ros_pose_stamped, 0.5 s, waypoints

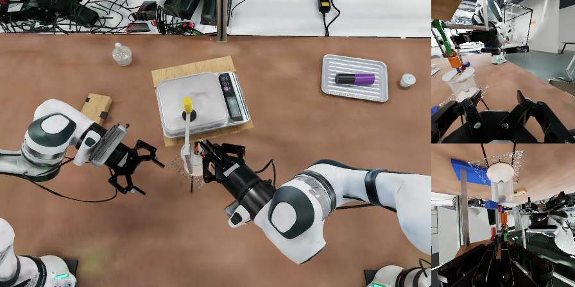R 323 40 317, 75 65 -16, -65 76 5, 9. L 260 184 203, -45 -83 -34, -88 48 0, 88. Camera 3 0 1023, 42 2 -91, 3 -100 -1
right_pose: {position: {x: 0.3225, y: 0.0401, z: 0.3172}, orientation: {x: -0.249, y: 0.721, z: 0.240, w: 0.601}}
right_gripper: {position: 0.0093}
left_pose: {position: {x: 0.2599, y: 0.1844, z: 0.2033}, orientation: {x: 0.419, y: -0.704, z: 0.294, w: 0.492}}
left_gripper: {position: 0.0880}

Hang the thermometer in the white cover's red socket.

right_pose: {position: {x: 0.3239, y: 0.0415, z: 0.3070}, orientation: {x: -0.248, y: 0.718, z: 0.240, w: 0.604}}
right_gripper: {position: 0.0000}
left_pose: {position: {x: 0.2598, y: 0.1844, z: 0.2035}, orientation: {x: 0.419, y: -0.705, z: 0.293, w: 0.492}}
left_gripper: {position: 0.0875}
